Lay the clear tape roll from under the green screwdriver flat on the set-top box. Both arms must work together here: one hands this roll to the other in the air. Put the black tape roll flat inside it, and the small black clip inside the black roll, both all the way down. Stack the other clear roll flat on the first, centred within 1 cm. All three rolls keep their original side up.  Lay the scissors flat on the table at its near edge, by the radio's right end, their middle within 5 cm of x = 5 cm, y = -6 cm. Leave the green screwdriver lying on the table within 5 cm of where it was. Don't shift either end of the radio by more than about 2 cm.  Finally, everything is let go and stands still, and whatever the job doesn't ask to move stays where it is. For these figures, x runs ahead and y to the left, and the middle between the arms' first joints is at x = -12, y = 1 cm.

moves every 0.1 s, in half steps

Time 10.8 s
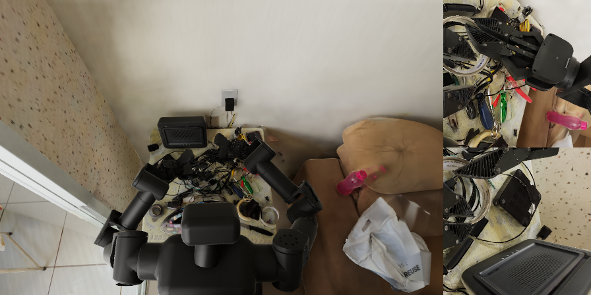C561 R479799400427567516522500598009e575756320 L484792380573562529538500407036e398773295

L506508504
L506512504
L506508502
L504508502
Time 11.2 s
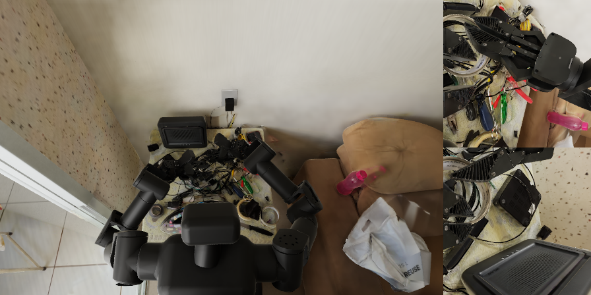C561 R479799400427567516522500598009e575756320 L485794380573562530538500407036e399773295

L506510502
L506512502
L504508502
L504508502
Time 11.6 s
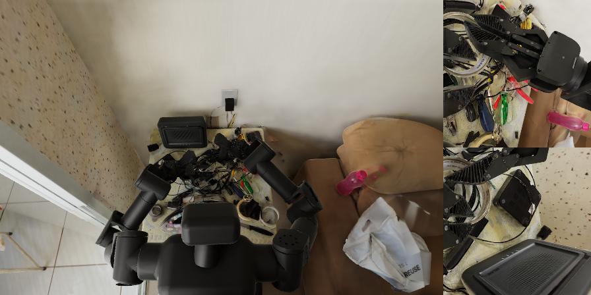C561 R479799400427567516522500598009e575756320 L485795380573562530538500407036e399774295

L506510502
L508512501
L504510502
L504508502
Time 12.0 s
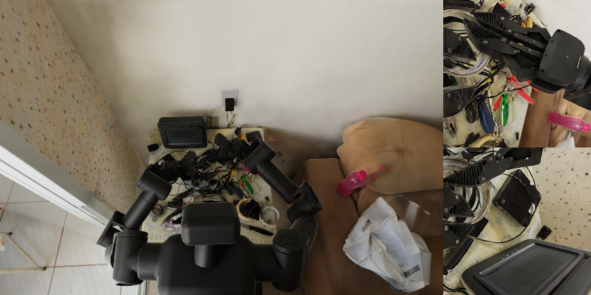C561 R479799400427567516522500598009e575756320 L486797381573562530538500407036e400774294

L506510502
L508512501
L504508502
L502504502
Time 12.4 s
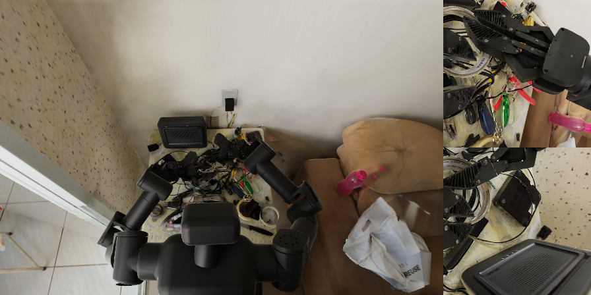C561 R479799400427567516522500598009e575756320 L487799381573562529538500407036e401775294

hold
hold
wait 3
L500500500502500498465
L500500500500500498465
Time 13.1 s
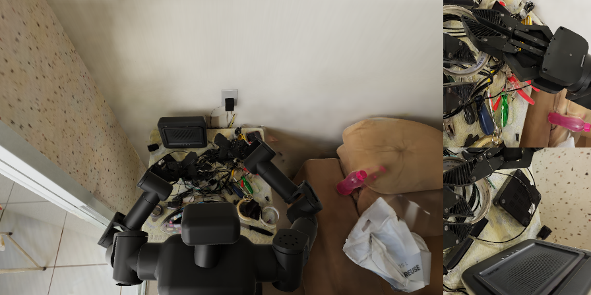C561 R479799399427567516522500598009e575756320 L487799381573561530538500407019e401775294

L498502500500500500474
L500500500500500500490
L500500500500500500490
L500500500500500500490
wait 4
R500500500500498500522
R500500500500498500522
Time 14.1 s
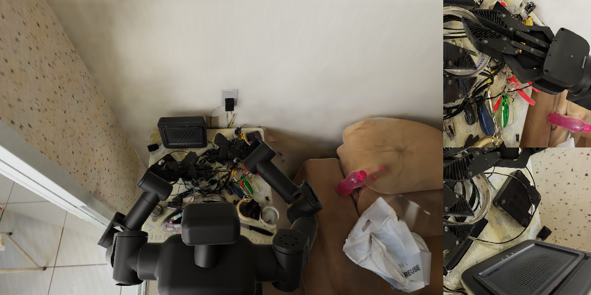C561 R479799399427567516521500598011e575756320 L487799381573562530538500407011e401775294

R500500500500500500518
R500504498498500498507
hold
hold
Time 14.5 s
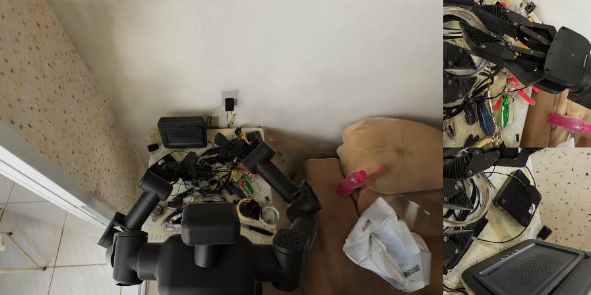C561 R479799400428567516521500598029e575756320 L487799381573562530538500407011e401775294

hold
hold
R518484495
R536468492
R551468489498510498500
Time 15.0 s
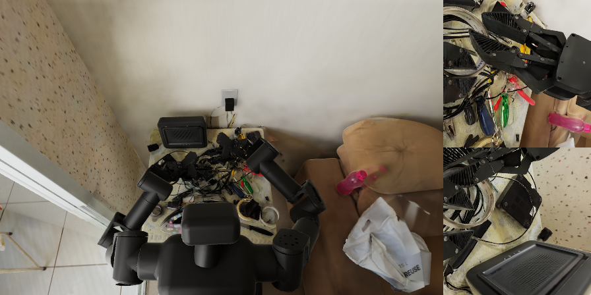C561 R483795398428568516522501598030e578755319 L487799381573562530538500407011e401775293

R557480482496518496500
R550504473494526494500 L476506504500492500490
R544524469492532495500 L454512507500484500490
R536532464490532495500 L441516510500480500490
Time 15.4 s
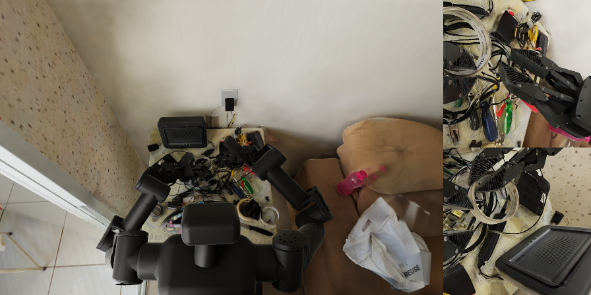C561 R494797394436572527542503591030e582758312 L481801382571562535544500410011e400776290

R536532466488534495500 L437516510500478500490
R532530466488534495500 L435516512500478500490
R532530466490534495500 L437516510500478500490
R532532466490534495500 L437516510500478500490
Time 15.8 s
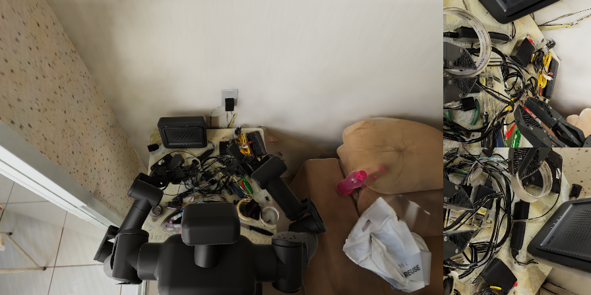C561 R502804387448578536564507577030e577767305 L468805385564562545558500419011e399777282

R532534466488534495500 L439516510502478500490
R536536472488534497500 L437514512502478500490
R557542480487538493500 L437516510500478500490
R565550486487538491500 L437514512500476500490
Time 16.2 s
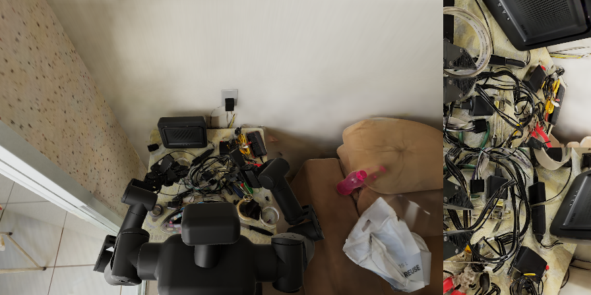C561 R509811383460582541580508560030e576771300 L456808387556562555570500429011e400778275

R559554490489534493500 L439514512500478500490
R530532494494518498500 L462508506500486500490
R506512494e518492499 L464508506500488500490
Re531480510 L462510506500486500490
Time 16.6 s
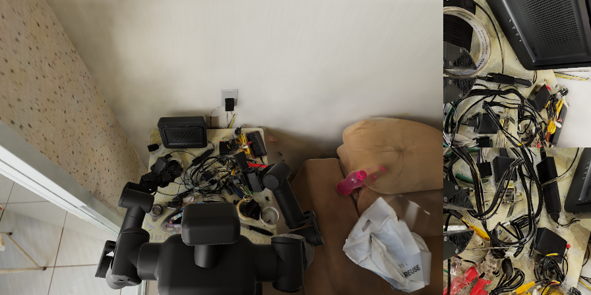C561 R514816382466584542586509550030e576772297 L447810389550562561578500437011e402779271

R508502499 L458512507502486500490
R502500500 L474508504500492500490
Re523482511 L478506503500492500490
Re533476512 L478502505500492500490
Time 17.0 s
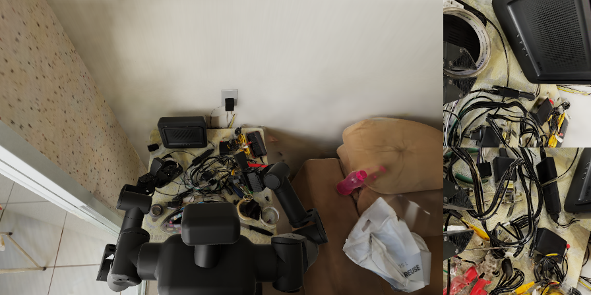C561 R514816382466584542586509550030e579770298 L442812390546562564581500442011e403780269

R508504499 L478504503500494500490
L482506503500494500490
Re529474512 L484504503
Re537468516 L486504503500496500490
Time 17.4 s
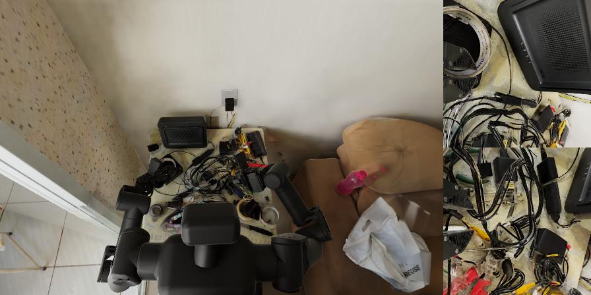C561 R514816382466584542586509550030e583767299 L439812390544562565583500445011e404780268

R508502501 L484502503502494500490
L486504503
L490502501
Re523476511 L494500500
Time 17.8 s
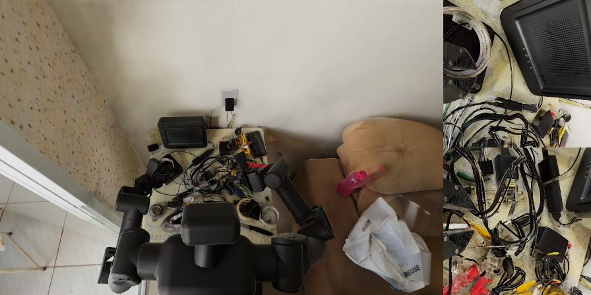C561 R514816382467584542586509550030e584766299 L437813391542561567585500447011e404780267

Re521478511
R506502502
hold
hold
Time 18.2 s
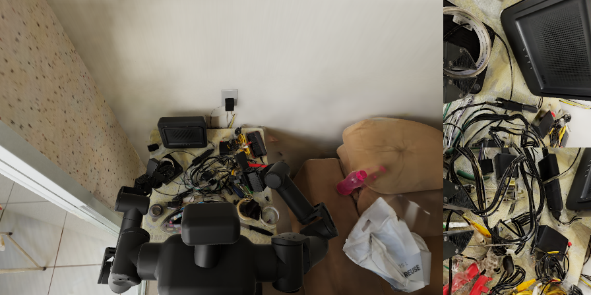C561 R515816382467584542586508550030e587764300 L437813391542561567585500447011e404780267

hold
hold
hold
hold
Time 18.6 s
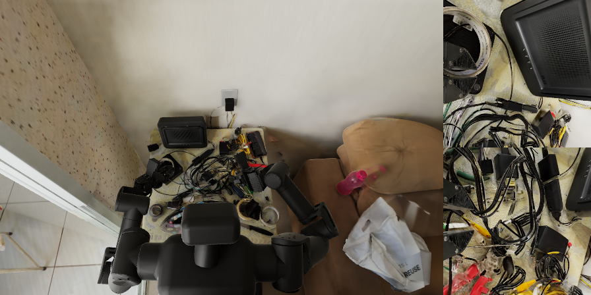C561 R514816382467584542586509550030e587763300 L437813391542561567585500447011e404780267

hold
L500506500
L500510500
L500514500
L500510500
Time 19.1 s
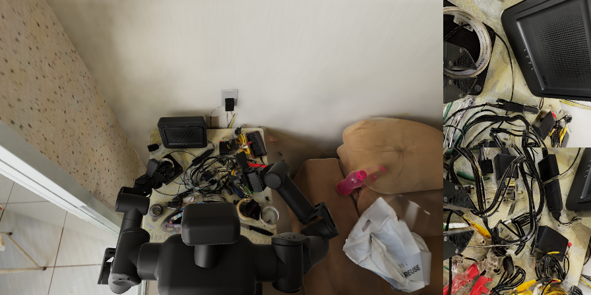C561 R514816382467584542586509550030e587763300 L436814391542561567585500447011e404780267

L502512498
L502514498
L502516498
L502514500
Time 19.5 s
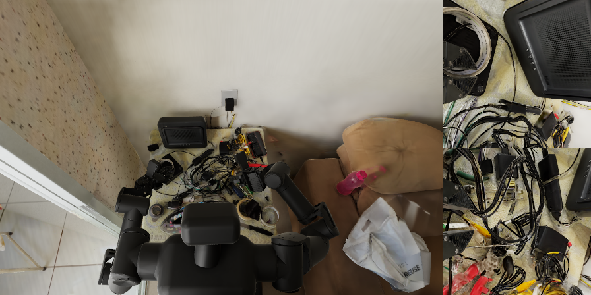C561 R514816382467584542586509550030e587763300 L436816391542561567585500447011e405780266

L502514498
L502514498
L502516498
L500500500500500500490
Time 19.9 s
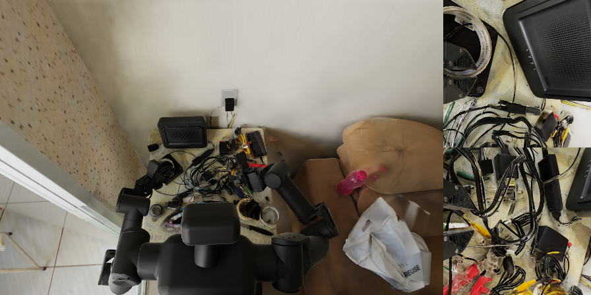C561 R514816382467584542586509550030e587763300 L436816392542560568584501447011e405780266

L500500500
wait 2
L500502500500500500530
L500502500500500500530
L500502500500500500525
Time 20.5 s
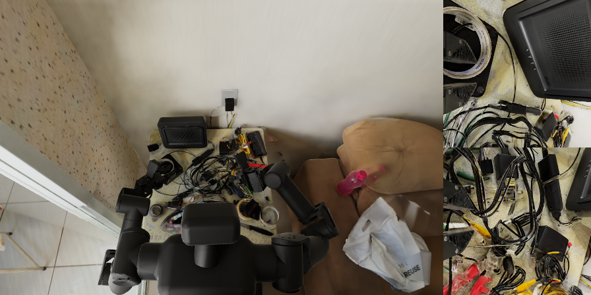C561 R514816382467584542586509550030e587763300 L436817392542560568585501447033e405780266

L500502500500500500511
hold
hold
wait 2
L491482483
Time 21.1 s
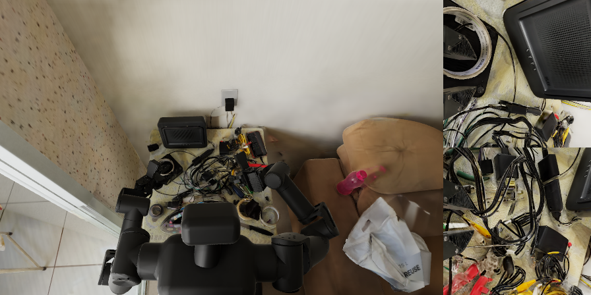C561 R514816382467584542586509550030e587763300 L436816391542560568585501447040e405780265

L482466467
L473460456
L468466448500496500500
L468482442498494500500
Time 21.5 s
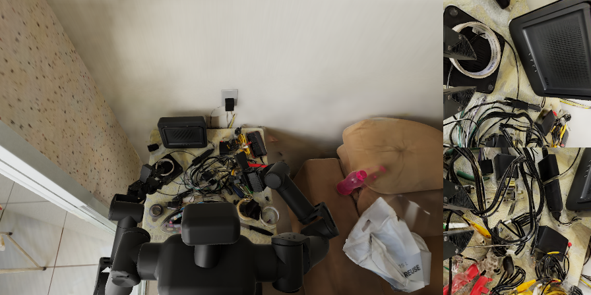C561 R514816382467584542586509550030e587763300 L431810382541560568585501448040e403778257

L470492438498492500500
L470500434498492500500
L472500434500492500500
L472500434498492500500
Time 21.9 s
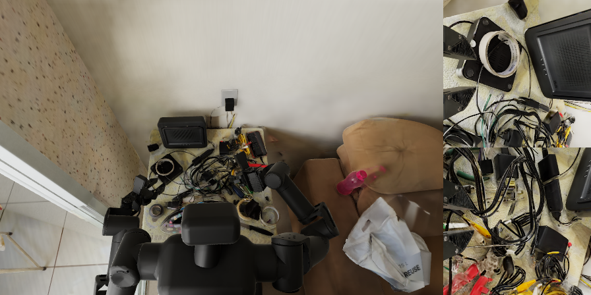C561 R514816382467584542586509550030e587763300 L424809369537561570588501453040e405774243

L470500434498492500500
L470500436498492500500
L472506434498492498500e505454427
L483502459e489462453
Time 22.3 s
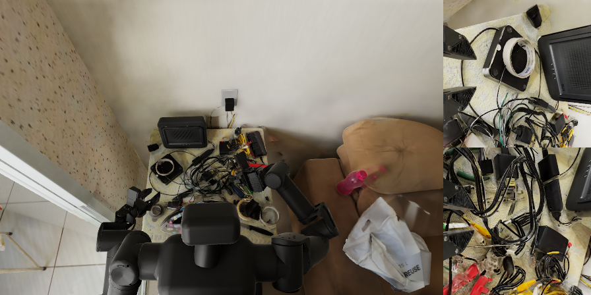C561 R514816382467584542586509550030e587763300 L419810357534561572591499458040e408768229

L482510463
L486508463500498502500
L485514459
L492508474e488470475
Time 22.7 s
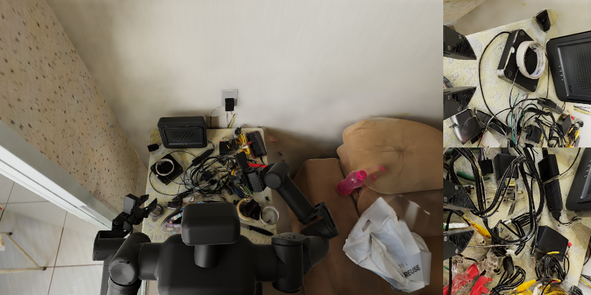C561 R514816382467584542586509550030e587763300 L416811351532561572591500459040e409762222

L495508480e479470481
L493510480
L493512480
L495510484
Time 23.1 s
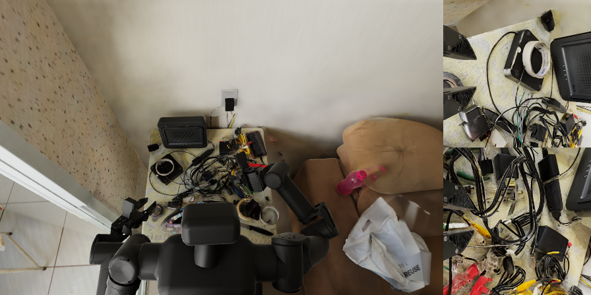C561 R514816382467584542586509550030e587763300 L415813347532561572591500459040e407758219

L495508486e481476489
L495506486e475474490
L495508486
L497508488
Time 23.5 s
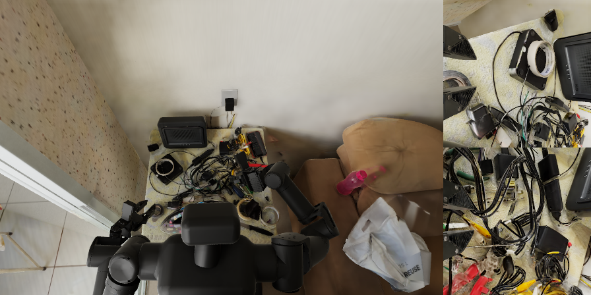C561 R514816382467584542586509550030e587763300 L415814345532562572591500459040e404754217

L497506492
L498504494e488488497
Le488490499
hold
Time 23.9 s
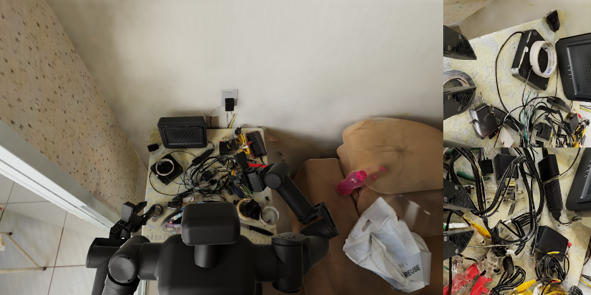C561 R514816382467584542586509550030e587763300 L414815344532562572591500459040e403753217

hold
hold
L500504500
L502508500
L502512500
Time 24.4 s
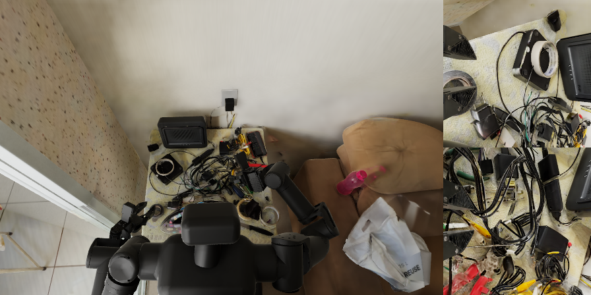C561 R514816382467584542586509550030e587763300 L414816344532562572591500459040e403752217

L502508502
L502508502e484494503
L502510502e482492503
L504514498
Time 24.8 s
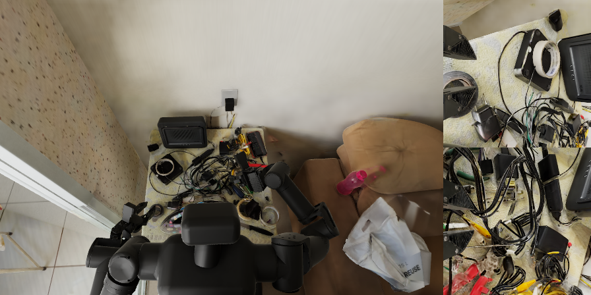C561 R514816382467584542586509550030e587763300 L414818344532562572591500459040e401752217

L504508498
L504508500
L502510500
L502512500
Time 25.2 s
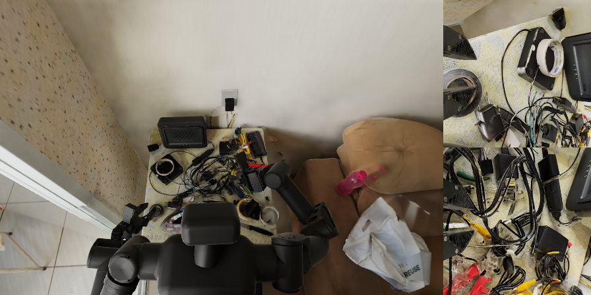C561 R514816382467584542586509550030e587763300 L415820344532562572591500459040e401752217

L502506502
L502506502e490496503
L502510502e488496505
L504514498
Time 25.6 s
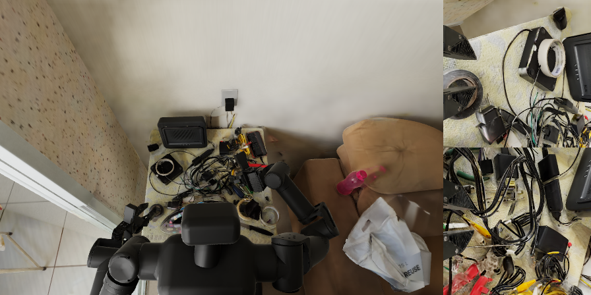C561 R514816382467584542586509550030e587763300 L415822344532562572591500459040e400752218

L504510498
hold
hold
hold
hold
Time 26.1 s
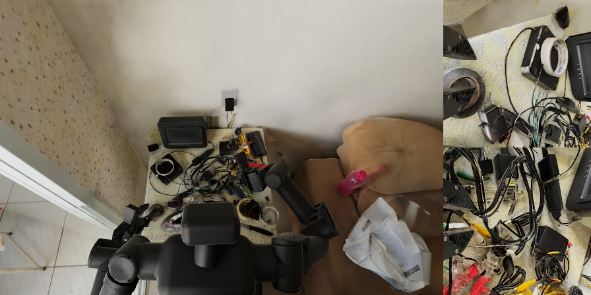C561 R514816382467584542586509550030e587763300 L415822344532562572591500459040e400752218

L502498502500500500460
L502500502500500500460
L502500500500500500470
L500500500500500500482
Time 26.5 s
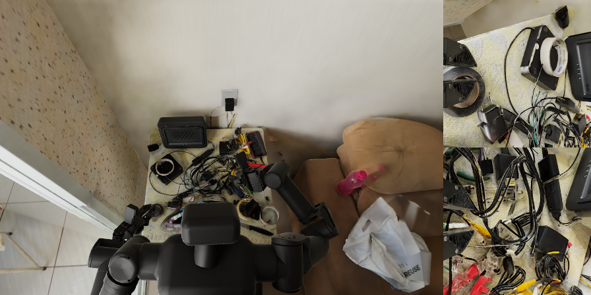C561 R514816382467584542586509550030e587763300 L415822344532562572591500459019e400752218

L500500500500500500482
L500500500500500500482
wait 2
L500476504
L503452508
L504444532502498500490
L503454548502496500490
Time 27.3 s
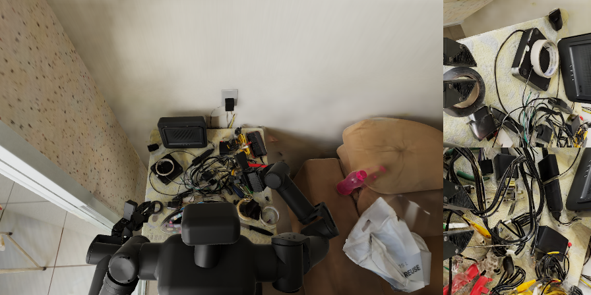C561 R514816382467584542586509550030e587763300 L416816347531563572592499461019e399753220

L504464566502496500490
L505472572502496502490
L507474574504496500490
L509476572504494500490
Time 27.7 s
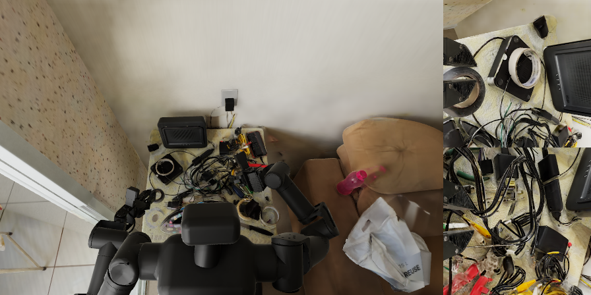C561 R514816382467584542586509550030e587763300 L416811359529562573593500464019e396761230

L507482572502494500490
L509482572502496498490
L507482572
L509484572502496500490
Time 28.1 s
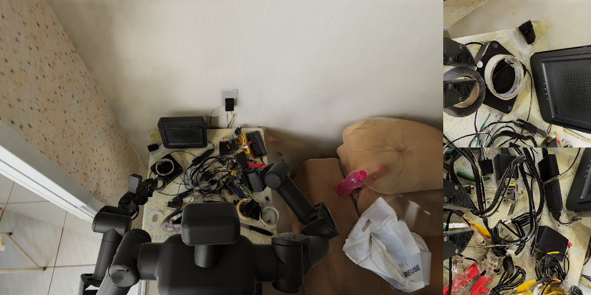C561 R514816382467584542586509550030e587763300 L417809374525562574595500468019e395770246

L509486572e509534580
L513486571
L509490544
L506492538
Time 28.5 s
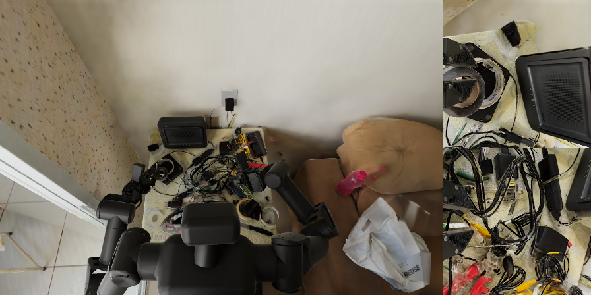C561 R514816382467584542586509550030e587763300 L419807385525562575595500469019e396775259

L507498540
L507496544
L504496528
L503498522
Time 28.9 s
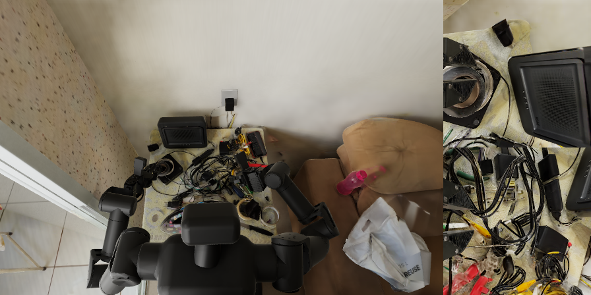C561 R514816382467584542586509550030e587763300 L420806392525562575595500469019e396776266

L503498520
L503498520
L501498518
L501500514
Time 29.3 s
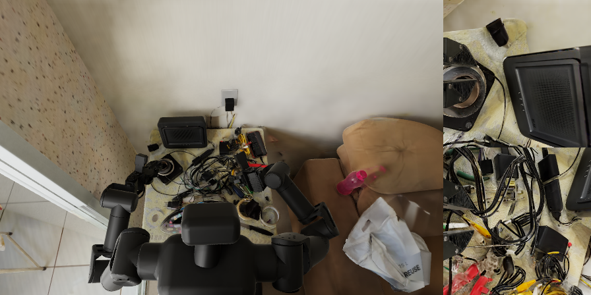C561 R514816382467584542586509550030e587763300 L420806395525562575595500469019e396776270

L501500512
L501500512
L501500514
L501500510
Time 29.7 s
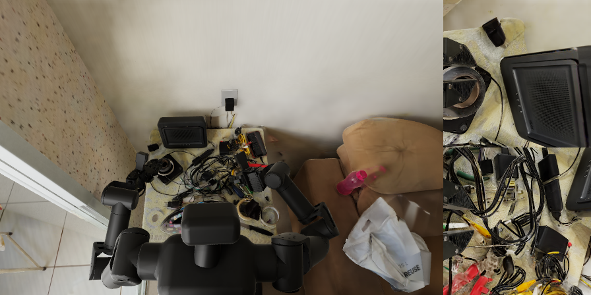C561 R514816382467584542586509550030e587763300 L421806397525562575595500469019e396776272

L500500506
hold
hold
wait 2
L498504500
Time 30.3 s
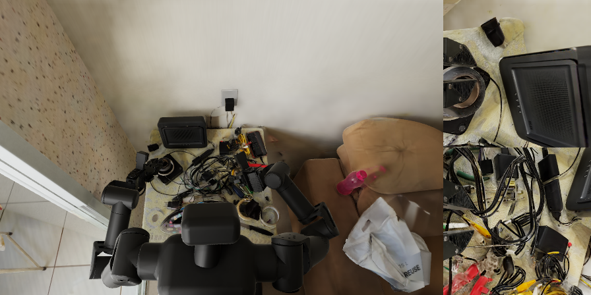C561 R514816382467584542586509550030e587763300 L421806398525562575595500469019e396776273

L498510500
L500510500
L502514498
L502514498
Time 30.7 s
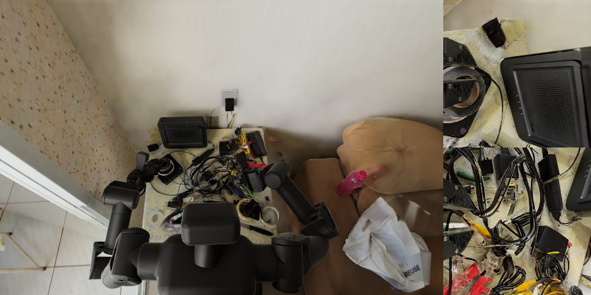C561 R514816382467584542586509550030e587763300 L420808398524562575595500469019e396776272

L502512498
L502510498
L502510500
L502510498
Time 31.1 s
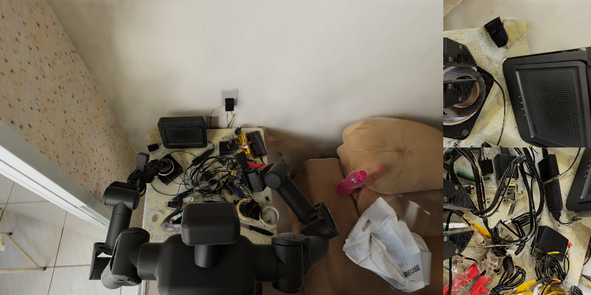C561 R514816382467584542586509550030e587763300 L420810398524562575595500469019e396776272

L502510498
L502506498
L502504498
L502504498
L504504498
L504504498
L502504498
L502504498
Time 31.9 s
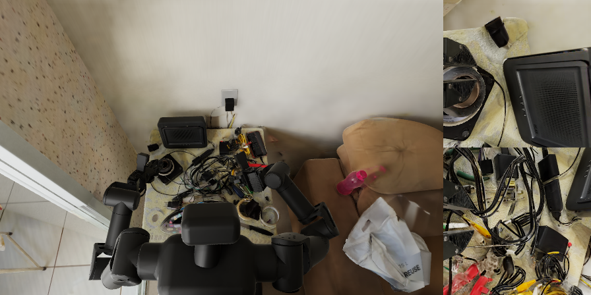C561 R514816382467584542586509550030e587763300 L420810399524561575595500469019e396776271

L500500500
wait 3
L500500500500500500514
L500500500500500500509
L500500500500500500507
